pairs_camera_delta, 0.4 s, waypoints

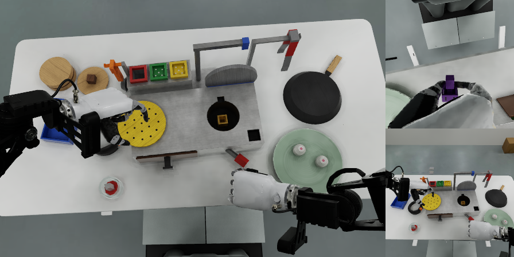R 128 167 790, -1 22 98, -99 -15 2, 13, tips -1 129 191, -1 165 211, -15 120 159, -37 126 155, -58 132 150. L -128 4 728, 49 56 66, 59 -78 22, 59, tips 4 91 199, 6 181 211, 18 115 159, 40 119 155, 62 123 151. Camera 861, -4 -30 -95

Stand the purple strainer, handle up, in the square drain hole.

R: position x=+9 y=-59 z=-24 rotation rx=-15.3 ry=-10.4 rz=+21.3 grip=-13 thumb thumb_x=+0 thumb_y=+0 thumb_z=+0 index index_x=+0 index_y=+0 index_z=+0 | L: position x=+0 y=+0 z=+0 rotation rx=+0.0 ry=+0.1 rz=-0.1 grip=-1 thumb thumb_x=+0 thumb_y=+0 thumb_z=+0 index index_x=+0 index_y=+0 index_z=+0
